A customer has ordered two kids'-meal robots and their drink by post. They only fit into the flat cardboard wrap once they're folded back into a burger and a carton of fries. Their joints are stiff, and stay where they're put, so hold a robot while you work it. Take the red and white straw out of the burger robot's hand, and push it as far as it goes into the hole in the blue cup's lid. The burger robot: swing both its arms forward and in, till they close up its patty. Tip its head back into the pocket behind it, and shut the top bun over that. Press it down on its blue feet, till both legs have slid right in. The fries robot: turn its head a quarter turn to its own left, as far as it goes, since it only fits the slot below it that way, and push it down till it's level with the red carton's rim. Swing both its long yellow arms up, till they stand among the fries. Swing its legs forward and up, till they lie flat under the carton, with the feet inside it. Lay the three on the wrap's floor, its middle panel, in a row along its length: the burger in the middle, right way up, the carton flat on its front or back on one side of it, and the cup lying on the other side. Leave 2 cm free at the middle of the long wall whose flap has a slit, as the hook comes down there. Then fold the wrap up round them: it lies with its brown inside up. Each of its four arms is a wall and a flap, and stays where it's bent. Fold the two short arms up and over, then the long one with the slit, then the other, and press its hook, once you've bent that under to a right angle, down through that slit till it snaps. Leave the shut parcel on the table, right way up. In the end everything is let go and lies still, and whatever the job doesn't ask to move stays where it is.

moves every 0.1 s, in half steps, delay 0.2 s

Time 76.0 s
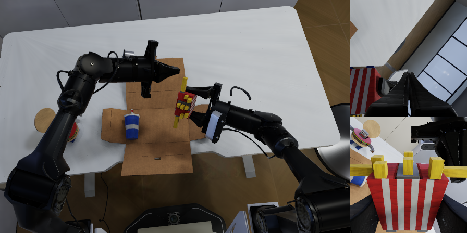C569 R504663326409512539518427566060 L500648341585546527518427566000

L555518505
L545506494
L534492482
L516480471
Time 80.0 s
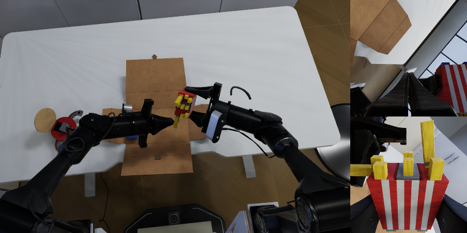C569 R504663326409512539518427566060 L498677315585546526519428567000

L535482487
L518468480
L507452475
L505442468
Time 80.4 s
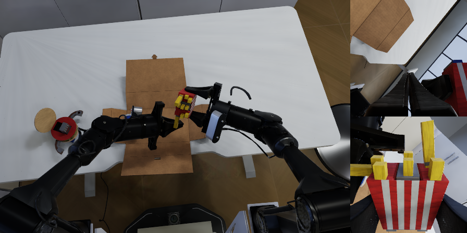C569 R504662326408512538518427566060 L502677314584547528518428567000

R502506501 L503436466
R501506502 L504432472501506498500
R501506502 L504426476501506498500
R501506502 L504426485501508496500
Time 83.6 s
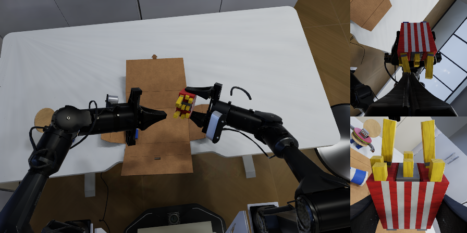C569 R504663326409513539518427566060 L491651310585545526518428567000

L501492496502492509500
L502482492504484516500
R504500499498508493490 L508474494507476521500
R509500498496518484490 L512468501509470521500
R515502498494524478490 L521472508509468521500
R519510497493528473490 L526474511509468519500
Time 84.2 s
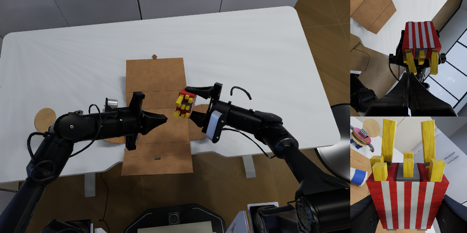C569 R504662326409514540518427566060 L492650307579553532521429567000

R520516495491528471490 L530476512512470518500
R520518495491530471490 L531474515512470518500
R517518498493520479490 L523480515509478511500
R514514502495512486490 L514488516505486504500
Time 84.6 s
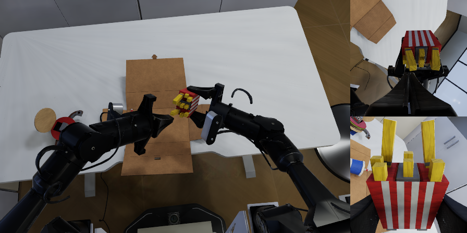C569 R506661326420527553518427566060 L496647306563563546522429567000

R510512501498506491490 L522508525504494499500
R508508502502504494490 L534522534
R508504502504502495490 L541526540
R506504500504502495490 L541528540
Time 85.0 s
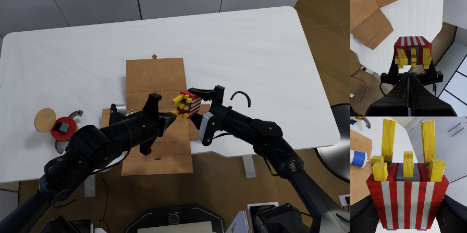C569 R507662325423532556519428567060 L498647309558564550520429567000

R506504502 L537524533
L533520530
R499500496 L528518528
R499500496 L528518528
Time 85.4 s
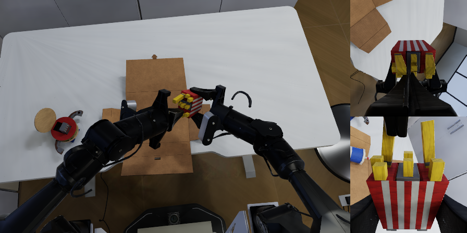C569 R508663326425532557518427566060 L502652313558563551519429567000

R497500495 L521510522
R497498497 L516504517
R497496497 L513500514
R497496497 L513500514
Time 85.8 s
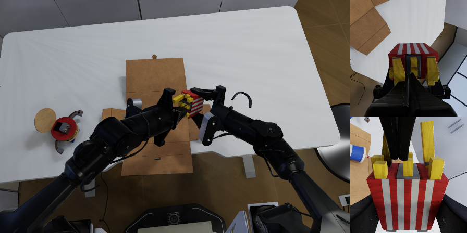C569 R508664326425533557518427566060 L504654315558564550520429567000

R497496497 L497482497
R497496497 L481462480
R497496497 L477460477
L466450464
R503504505 L460446456
R505504505 L464452463
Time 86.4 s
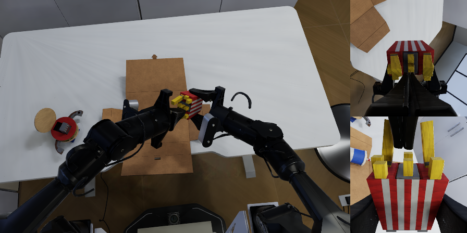C569 R507662325423532556518427566060 L502650312559563551520428566000

R505504505 L477468477
R503504505 L489482493
R503504505 L466502501496496505540
R503504505 L441516505493494511540
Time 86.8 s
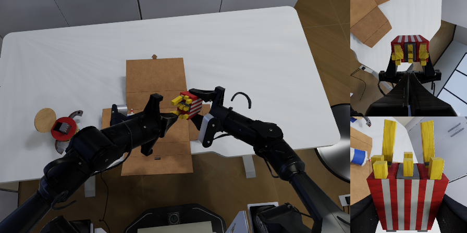C569 R507662325423532556517426566060 L498645307559563550520428566000

R503504505 L428524505490494514538
R501512504491510502490 L425532502488496515519
R498520501484518504490 L423536502487496517506
R496524501479522507490 L425534500489498516500
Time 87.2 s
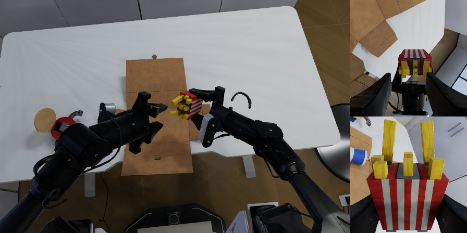C569 R507663325424532557518426565060 L487648309553569550522432570048

R498526499475524510490 L425534500489498516500
R499526498474526512490 L423536500489496518500
R499524496476524512490 L428534499488496515500
R499524496475526510490 L425534500488496515500
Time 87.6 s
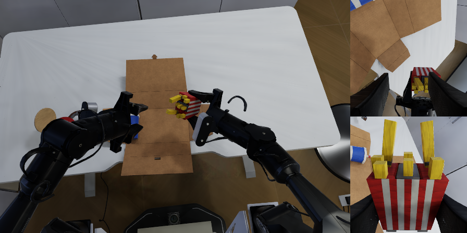C569 R506667326431537562527434570060 L474654310544577547526439575049

R497524495475526508490 L423534500487496517500
R497524495475524508490 L427534501489498516500
R499522498475524508490 L427536501487498517500
R497522497473524507490 L425540502487496517500
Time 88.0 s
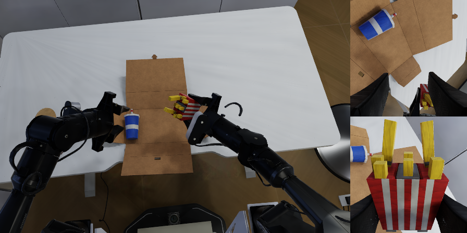C569 R506670325437542565537443573060 L463659311536582543529446579049

R494522498474524505490 L427540503485496517500
R494522498474524505490 L424546504485496519500
R494524498474524505490 L420548505485496519500
R494522498474522505490 L422546504485496519500
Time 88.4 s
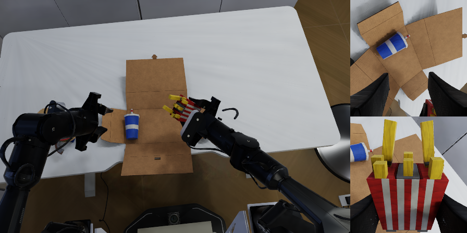C569 R505674324445550567548453574060 L451663312528587540531452582049

R494522498474522505490 L420546503485496519500
R494522498474522503490 L418546504484496521500
R494522498477520502490 L420544503485496519500
R495522496477520500490 L420544503485494519500
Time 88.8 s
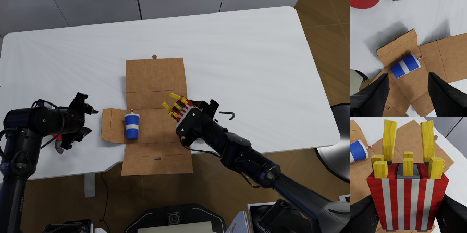C569 R505678324453559566560467572060 L436670314517592534533462586049

R493522496475522501490 L418544503485494519500
R493520496475522501490 L422542504485494519500
R495520496475522501490 L420544503485496519500
R495520496475522501490 L418542504486496519500
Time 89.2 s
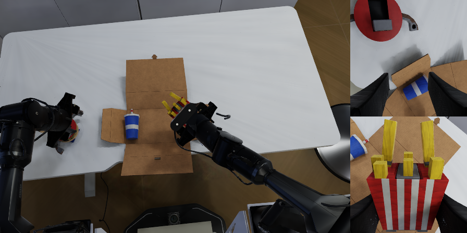C569 R504681323462568563568475569060 L423676315507596528533471590049

R495520496475522501490 L419540507486496519500
R493524494471524500490 L446526506492496512500
R494526492468528502490 L471514507498498508500
R494528492465532501490 L488504507
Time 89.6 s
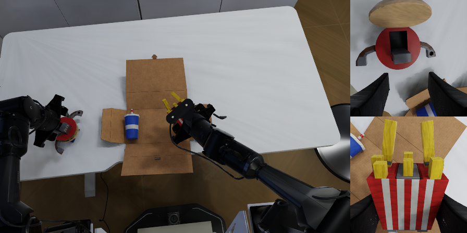C569 R504684323468575558575483563060 L413682315499598521534481592049

R494528492463532500490 L492502506
R496528493463532500490 L495502505
R496528491463532500490 L495502505
R498528491463532500490 L495502503
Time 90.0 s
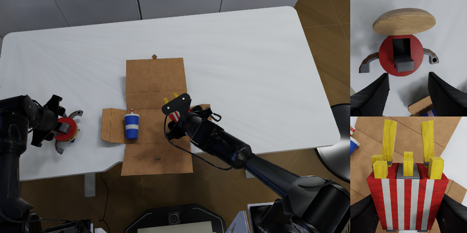C569 R502688322478585547585494552060 L411683315497598520534482592049

R500528492463532500490 L497502503
R500526494461532500490
R500526492461532500490
R502518494473522499490
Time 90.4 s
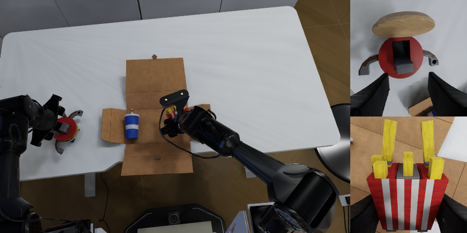C569 R501692320485594532593503537060 L411683315496598521534482592049

R502516494475520499490
R502516494473520499490
R501516496475520499490
R502518492471520500490
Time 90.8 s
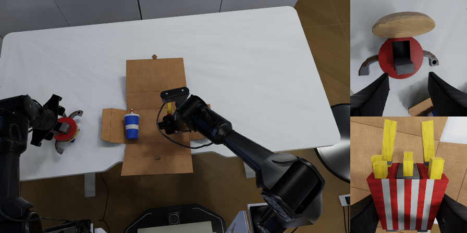C569 R501695319489598517597507523060 L410683316496598521534482592049

R500518492469522500490
R502516492473520499490
R502512494482512499490
R504506495490506499490
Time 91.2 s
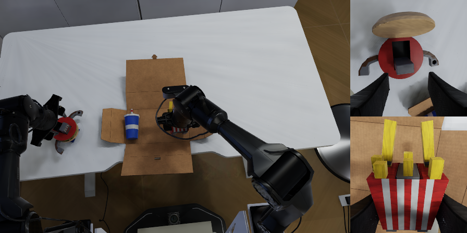C569 R500698319489599504599510511060 L410683316496598521534482592049

R503504497496504499490
R504502499
R504502499
R504502499
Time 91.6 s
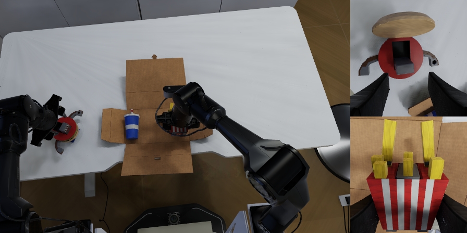C569 R500698318489599501599511509060 L410683316496598521534482592049

R504502499
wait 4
R500522500494500492490 L499522502490498497500
R500544500489502487490 L498546506481496495500
R500554500488502484490 L499558504474496495500
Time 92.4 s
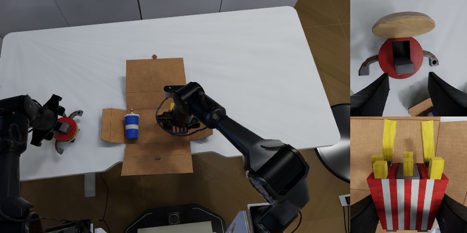C569 R500699318490600499599510508060 L410684316496598520534483592049

R500554500490500483490 L500558500472498495500
R499540502495498488490 L501544496476498496500
R498530501498498491490 L504534493480500497500
R496516501 L506518491486500498500
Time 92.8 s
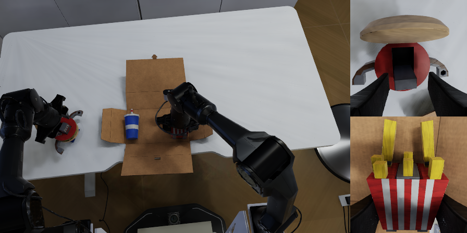C569 R501708318499600492600502505060 L409693318499600508531493595049

R495506503 L506508491492500498500
R495504503502498499514 L506500493
R498504501502496499510 L506500493
R498504501502496499508 L506500493
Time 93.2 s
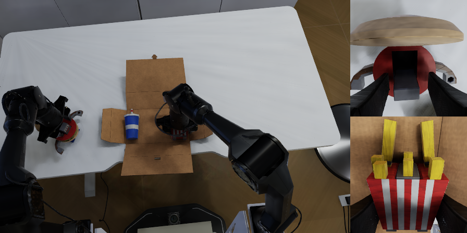C569 R501710318500600491600500504060 L409696317499600503531497595049

L506500493
L506500493
L505500495
R499470504507500506500 L503500497498500499460
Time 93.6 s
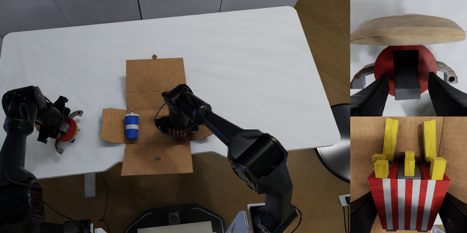C569 R501710318501600492600499505069 L409696317499600503531498595049

R498440506511500511500 L502498499500500500460
R498416508519500520500 L502498501500500500465
R498406508525498523500 L502500501500500500472
R494428507527488522500 L500500500500502500472
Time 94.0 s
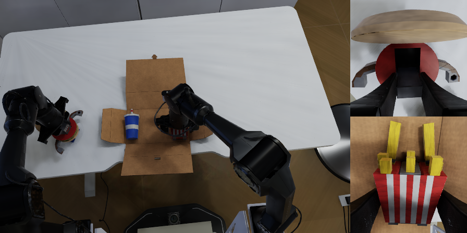C569 R500704319497600496600503506069 L410696316500600502531499595028

R492450508530480519500 L500500500500502500472
R487472509531472515500 L499470502514502504490
R487482509534468513500 L499440504528502505490
R485484508534466511460 L518422511537502502490
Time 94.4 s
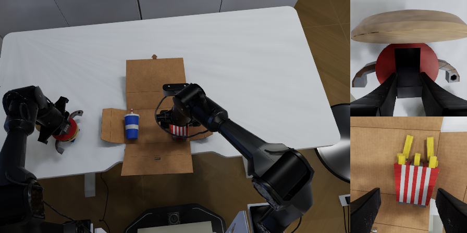C569 R499695320486598511598513515069 L410696316500600502531498595028

R483484510537464510460 L534418520540504497490
R487486509525474507460 L530444519530502496490
R490486508523478506464 L543458524525504490490
R490486506521480506477 L558462530526506487490
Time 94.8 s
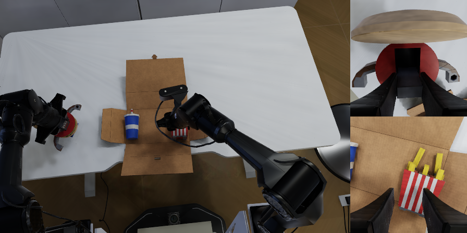C569 R497694321479595523594514532029 L413686317499599516532485594028

R490486506525478507500 L572456538530508481490
R493486504519482505500 L553462533526506487490
R493486504520482503500 L553460533526506487490
R491486504522480504500 L560454537529506485490
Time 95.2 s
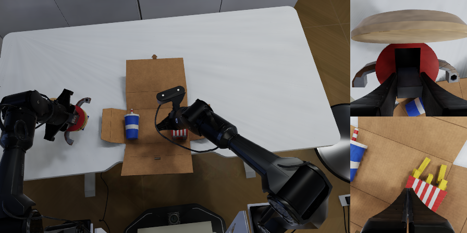C569 R495693322473591531589512544000 L423681321509596526534473590028

R489486503524478504500 L573448543532506482490
R493486504519482505500 L553454535529504485490
R493486504520482503500 L554450538529504485490
R491484504522482504500 L560446539531504484490
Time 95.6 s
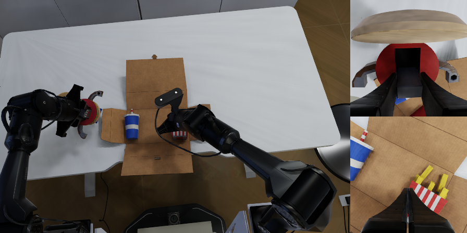C569 R494692323468588536584508554000 L433678324518592533535462586028

R488484505526478505500 L573442545534506480490
R491486504519484505500 L552450537529502485490
R491484504520482503500 L554446538529502485490
R491484504522482504500 L560442539531504484490
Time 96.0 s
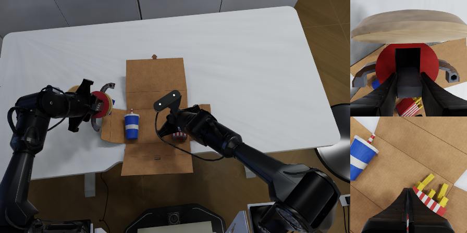C569 R493692324463583542578503562000 L443674328527587541533451581028

R491482504526478503500 L573436545534506480490
R493484502520484503500 L552444537529502483490
R491484504522484504500 L554444538529502483490
R491482504524482504500 L560444539532504482490
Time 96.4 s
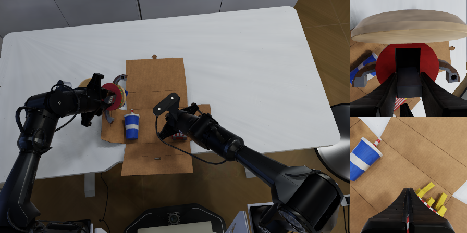C569 R491691324459579546572497570000 L453669333536580548531441574028

R489482503528478504500 L571438544534506480490
R491482502520484503500 L550448537529504485490
R491482502522484504500 L550448538529502485490
R491482504524482502500 L557448541529502483490
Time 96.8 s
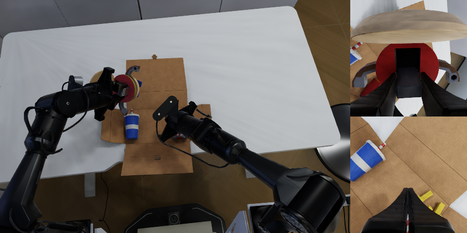C569 R490690325454573550565490575000 L463664336544571555528431566028

R489482503526482503500 L566442545532504480490
R491482502520486501500 L550448538527502485490
R489480503526482503500 L521458529521498491490
R487478503532476503500 L502468521516496496490
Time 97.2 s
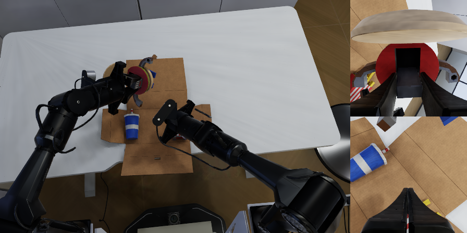C569 R489689326449568553558481579000 L474660340552561559524423558028

R484476504540472505500 L495472517513496497490
R484474506545470504500 L496474515513496497490
R483474508545472504500 L496474515511496497490
R485476508545474502500 L494474515511496497490
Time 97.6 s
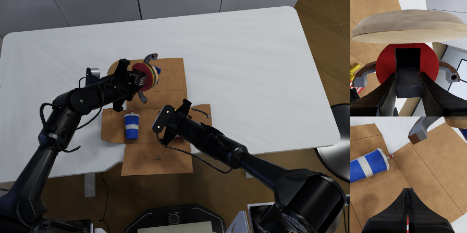C569 R486688326442560556548470582000 L475659341553560560524421557028

R485480508545476502500 L494478513509496498490
R485486508545476502500 L495484509506498500490
R487486509545478502500 L499490504
R487484509545478502500 L498494501
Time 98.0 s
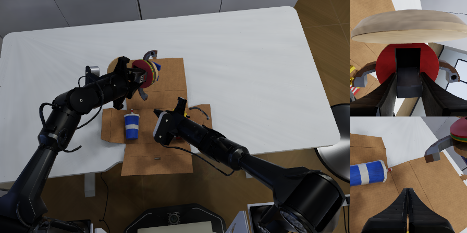C569 R482684327431543558534448578000 L475657343553557563522419554028

R488484507543480501500 L498498499
R488484507543482503500
R493488504532486503500
R495488505532488503500
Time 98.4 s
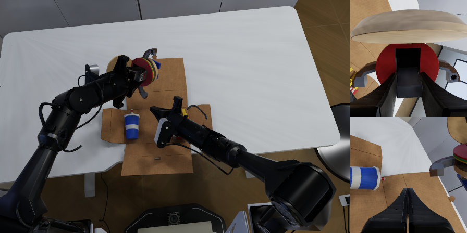C569 R479682328424529558525431568000 L475657343553556563522419554028

R495486505534486503500
R495488505530488504500
R499492502518494503500
R504496501508498502500
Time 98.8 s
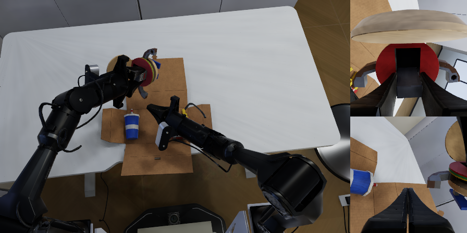C569 R477681329419518555520420556000 L475657343553556563522419554028

R506498502
R506500502
R507500504
R506500502
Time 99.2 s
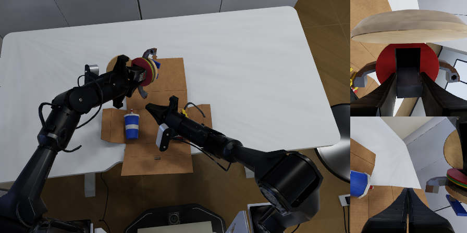C569 R477680329418516554520418554000 L474657343553556564522419554028

R504500501
hold
hold
hold
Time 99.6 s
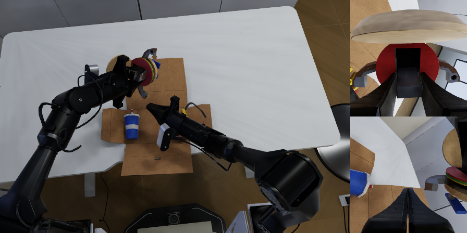C569 R477680329418516555520418554000 L474657343553556564522419554028

R487500511499502502500
R474502520497502503500
R462500527
R456496532496504505500
R468498520495504503500
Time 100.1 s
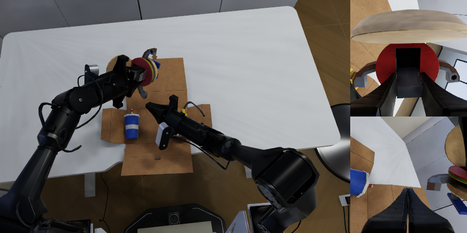C569 R475681331418515555521418554000 L474657343553556564522419554028

R482500512
R499490510
R509478513
R515468512
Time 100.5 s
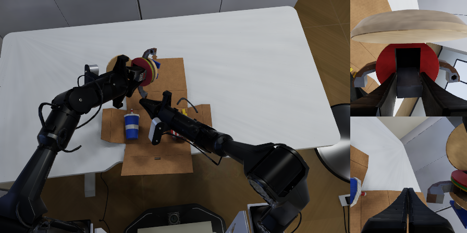C569 R472681334418515556522419554000 L474656343553556564522419554028

R520456512
R523454506
R527458501
R531458502
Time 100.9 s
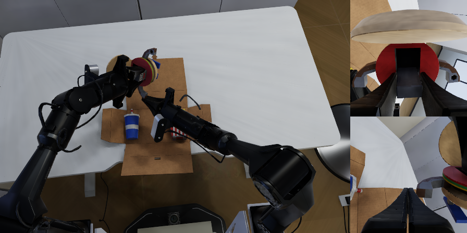C569 R475678335419516556522420556000 L474656343553556564522418553028

R532456505 L500508500
R527452514 L500508500
R522450518 L502508499
R513448526 L502506499
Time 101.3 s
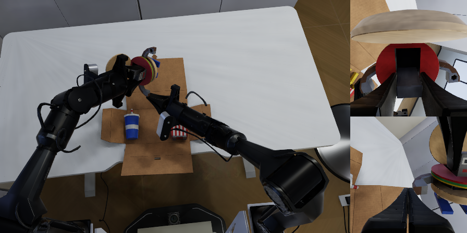C569 R479674335418517555521420556000 L474655343553556564522418553028

R508444533 L502506499
R500442539 L501506498
R493444540 L501506498
R494454529 L502506499
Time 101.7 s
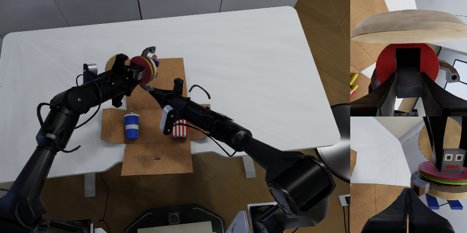C569 R480670338418518555520420557000 L474655343552555565522418553028

R497468518 L507506496
R496480507 L508506494
R496484507 L508506494
R507484498 L507506496
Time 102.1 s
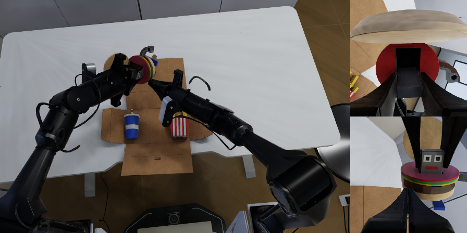C569 R480666342418517555522420556000 L473655344551556565522418553028

R518482488 L507504496
R528484481 L507504496
R534484474 L502504499
R531464494 L495502503
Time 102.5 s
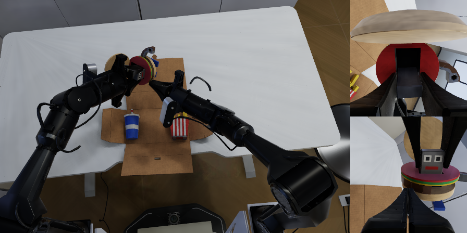C569 R482666340419518556521420556000 L475656343553556564523418553028

R523448515 L489496509
R521432531 L491490512504494499490
R522420541 L491490510504496499490
R528412551 L494490509504496499490
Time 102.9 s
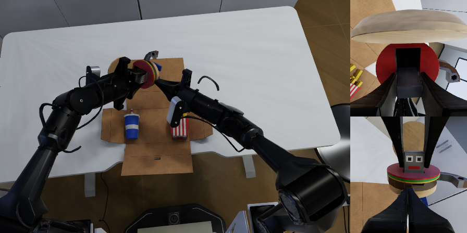C569 R486660342418515555523420556000 L475657342554558562523420555028

R530408556501502498500 L494490509506496500490
R532406558 L494492509
R533408561 L495494505
R523446544 L498496501
